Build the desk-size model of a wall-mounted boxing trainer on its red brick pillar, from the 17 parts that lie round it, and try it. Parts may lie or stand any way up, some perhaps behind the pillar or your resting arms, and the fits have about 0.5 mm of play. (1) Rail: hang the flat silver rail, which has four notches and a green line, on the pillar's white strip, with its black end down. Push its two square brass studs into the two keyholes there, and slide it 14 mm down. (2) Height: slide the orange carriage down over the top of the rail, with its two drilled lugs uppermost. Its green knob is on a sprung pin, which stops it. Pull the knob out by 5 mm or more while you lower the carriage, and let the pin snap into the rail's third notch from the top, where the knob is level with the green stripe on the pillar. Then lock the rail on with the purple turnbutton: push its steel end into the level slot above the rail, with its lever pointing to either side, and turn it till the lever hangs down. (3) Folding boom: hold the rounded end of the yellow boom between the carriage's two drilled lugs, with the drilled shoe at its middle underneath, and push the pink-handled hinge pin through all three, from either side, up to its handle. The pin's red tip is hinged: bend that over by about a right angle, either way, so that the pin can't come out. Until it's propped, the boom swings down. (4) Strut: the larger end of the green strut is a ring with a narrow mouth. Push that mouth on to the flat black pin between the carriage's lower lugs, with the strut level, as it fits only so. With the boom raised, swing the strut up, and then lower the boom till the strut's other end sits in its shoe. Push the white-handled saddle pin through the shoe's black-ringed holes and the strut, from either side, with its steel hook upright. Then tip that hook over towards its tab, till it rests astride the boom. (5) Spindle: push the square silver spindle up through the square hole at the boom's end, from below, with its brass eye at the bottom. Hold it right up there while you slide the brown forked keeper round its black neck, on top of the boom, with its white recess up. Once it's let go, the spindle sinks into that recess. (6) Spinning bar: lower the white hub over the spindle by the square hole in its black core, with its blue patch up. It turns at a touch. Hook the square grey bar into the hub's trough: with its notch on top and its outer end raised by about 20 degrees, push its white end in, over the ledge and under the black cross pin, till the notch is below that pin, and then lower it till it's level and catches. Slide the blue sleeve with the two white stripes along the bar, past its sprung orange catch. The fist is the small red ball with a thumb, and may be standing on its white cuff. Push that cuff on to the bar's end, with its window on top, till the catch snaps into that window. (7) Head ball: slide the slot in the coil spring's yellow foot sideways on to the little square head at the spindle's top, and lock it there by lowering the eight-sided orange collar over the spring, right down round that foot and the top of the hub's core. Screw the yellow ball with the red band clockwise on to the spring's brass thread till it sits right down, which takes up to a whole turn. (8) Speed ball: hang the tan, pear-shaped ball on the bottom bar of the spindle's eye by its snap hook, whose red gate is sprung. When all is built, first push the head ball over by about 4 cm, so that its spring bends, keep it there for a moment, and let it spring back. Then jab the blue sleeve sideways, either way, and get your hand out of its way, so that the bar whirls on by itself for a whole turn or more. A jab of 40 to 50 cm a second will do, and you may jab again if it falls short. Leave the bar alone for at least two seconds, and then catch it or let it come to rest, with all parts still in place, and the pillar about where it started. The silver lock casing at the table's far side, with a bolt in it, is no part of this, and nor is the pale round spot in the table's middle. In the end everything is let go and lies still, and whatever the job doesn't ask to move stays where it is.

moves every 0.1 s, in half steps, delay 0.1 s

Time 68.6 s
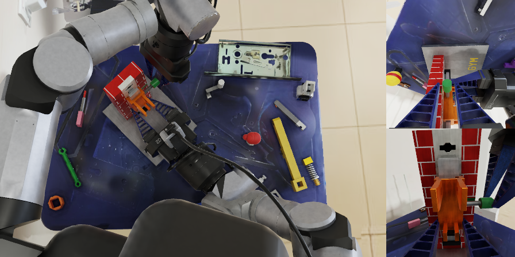C579 R469765315429498571571501571038e553711239 L481757325482597482571500429027e452666299

hold
hold
hold
hold
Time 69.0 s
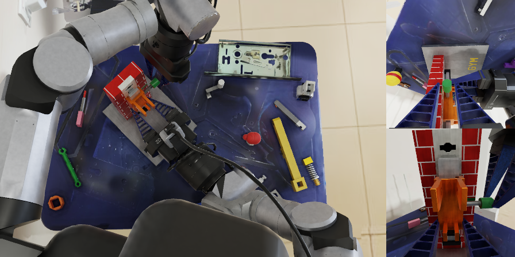C579 R469765315429499571571501571038e554711239 L481757325482597482571500429027e452666299

R500500500500500502514
R500500500500500502511
R500500500502500500508
hold
hold
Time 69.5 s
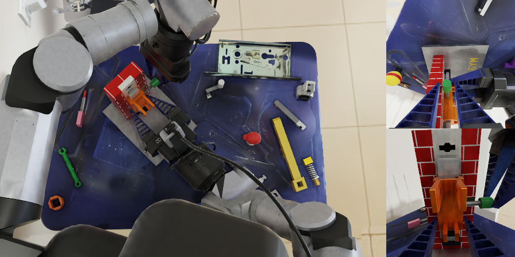C579 R469765315429499571571501571048e553711239 L481757325482597482571500429027e452666299

hold
R506502492
R511502487
R533502476498502498500
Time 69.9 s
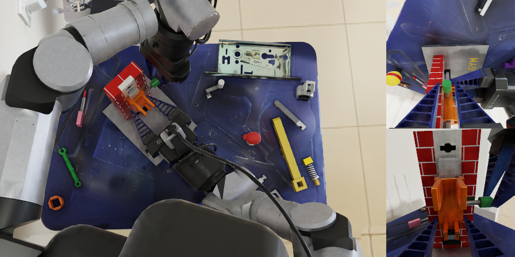C579 R469765314429498571571501571048e555711238 L481757325482597482571500429027e452666299

R551498464
R541498474496502501500
R541494499492510500500e546496477
R557492518487516497500e556492475
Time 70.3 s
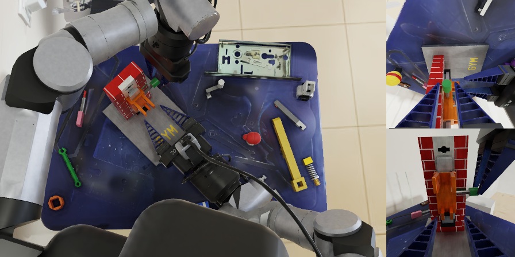C579 R478765309431501572572501569048e565710235 L481757325482597482571500429027e452666299

R569488525485518497500
R540488515490510500500
R540490515490510500500
R558492522487516497500
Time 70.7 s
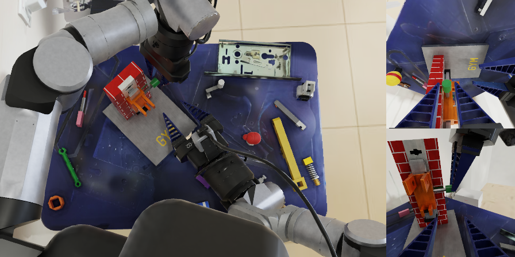C579 R489764312438510578579505561048e574708231 L481757325482597482571500429027e452666299

R569488525487520495500
R538488514491512498500
R540488515492510500500 L502490502
R560492519487516497500 L505478503
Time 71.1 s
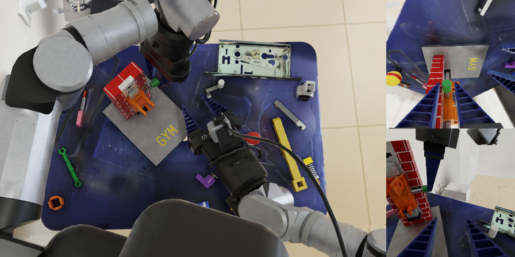C579 R501763316448519583585508552048e581706227 L481757325482597482571500429027e452665299

R569488525487518497500 L508472506
R536488514494510499500 L508482506
R541488519493512497500 L516488490
R558490522489516496500 L525488476500500498500
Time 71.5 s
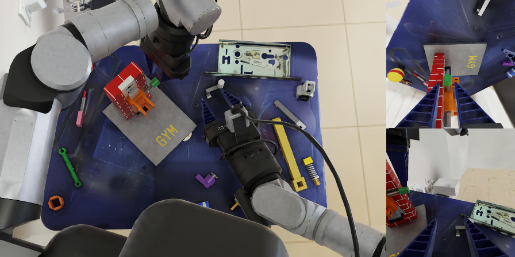C579 R512763320457527586590509542048e586702227 L482753326482597482571500430027e453664300

R567486526489518496500 L532486470497500497500
R540492513493512497500 L521492483
R540490513493510497500 L522508470499502496500
R557494518489516496500 L530524452497500497500
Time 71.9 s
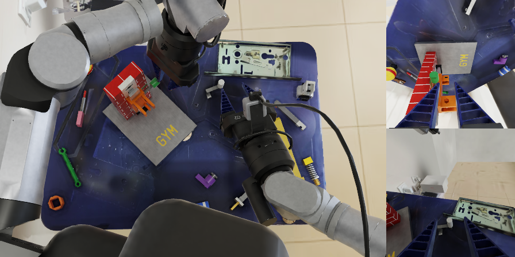C579 R524761323468535588595510531048e591696229 L486752320483597481572499430027e453663300

R570486527490518494500 L534530443
R538492514493510497500 L525520464498502498500
R540492515493512497500 L523520464497502497500
R555494518489516496500 L529526454
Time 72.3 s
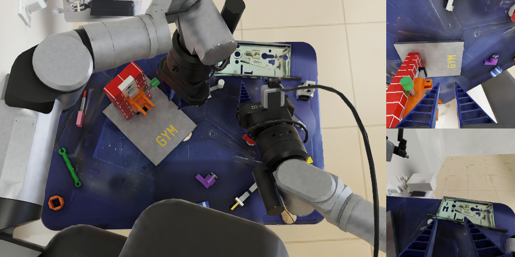C579 R535760327479542588598509519048e594690232 L492757311485597479572496430027e453665299

R569486525490518494500e512474509 L534530443497500497500
R542490515493512495500e507488503 L523518464
R541490517493514497500 L519520465497502497500
R556490522491518496500 L529526454497500497500e508530492
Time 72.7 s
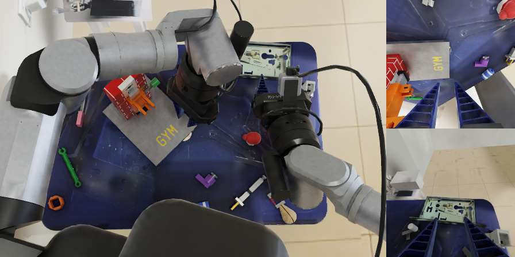C579 R546760330490550586599507507048e596686234 L497762303487597477572494431027e454668298

R572486529492520494500 L534532441495500497500e516534488
R547490518495512497500 L526518461
R547492516495512497500 L523518464
R560492521491518496500 L531526454497500497500
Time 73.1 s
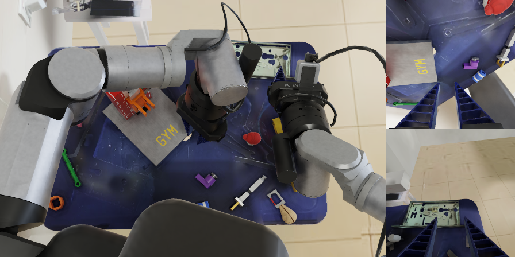C579 R557759334501555584600505496048e596682237 L502767294489596475573491432027e456672297

R569488525492520494500 L532528443495502497500
R547490518495512495500 L519520465
R520496508497506497500 L518516471498500498500
R507498503 L518516473
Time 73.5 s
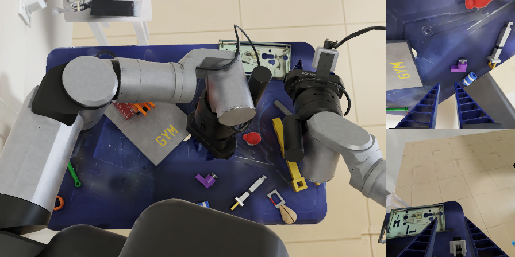C579 R567757337511559580599501485048e596678240 L507771285490596473572489432027e460676295

L517514474500500498500
L514512478
L512510481500500498500
L511508485
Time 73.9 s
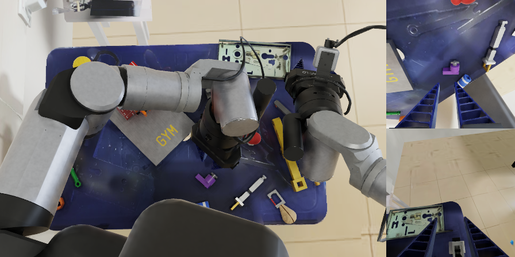C579 R568757337512559580599501484048e596678240 L510774280491596473573488432027e462677293

L508506490
L508506490
L508506490498500498500e501514494
L508506490e499514494
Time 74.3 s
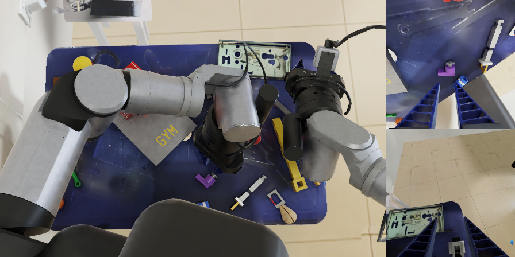C579 R568757337512559580599501484048e596678240 L511775278491596472573487432027e463679292

L508506490
L506502492
L503500497
hold
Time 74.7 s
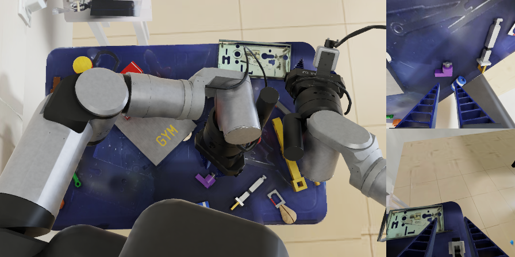C579 R568757337512559580599501484048e596678240 L512776276492595471573486433027e463680292

hold
hold
hold
L501514496502500498513
L500530492502500498513
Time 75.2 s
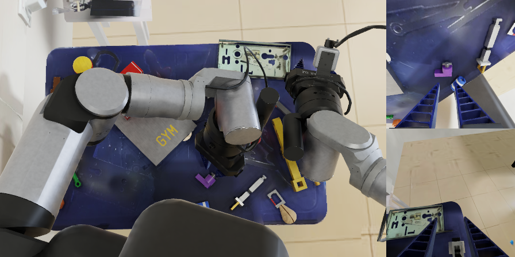C579 R568757337512559580599501484048e596678240 L513777276492596472573486433030e463681291

L495538487500500500507
L497534488
L496528491
L497522495
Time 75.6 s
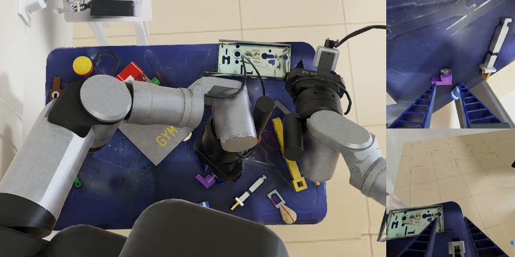C579 R568757337512559580599501484048e596678240 L512783274493596472573486433040e463684290

L499514496
L499512496
L499512496
L497512497
